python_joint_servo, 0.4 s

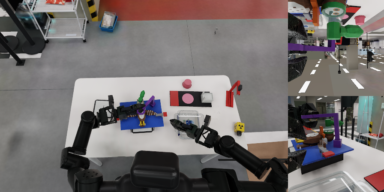R joints 3 -73 29 -116 -137 17 7, 392 -144 147, 53 78 -34, -18 -29 -94, 23. L joints -31 31 -24 -70 114 68 -13, 473 18 202, 22 -97 1, 0 1 100, 38. Camera 1 41 1280, 45 -2 -89, -3 -100 1
right.servo_j([0.051, -1.277, 0.514, -2.019, -2.383, 0.302, 0.119])
right.gripper.move(0.023)
left.servo_j([-0.549, 0.534, -0.419, -1.214, 1.987, 1.181, -0.236])
left.gripper.move(0.038)

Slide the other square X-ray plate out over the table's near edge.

right.servo_j([0.064, -1.414, 0.478, -2.012, -2.444, 0.322, 0.108])
right.gripper.move(0.072)
left.servo_j([-0.532, 0.609, -0.398, -1.215, 1.974, 1.229, -0.307])
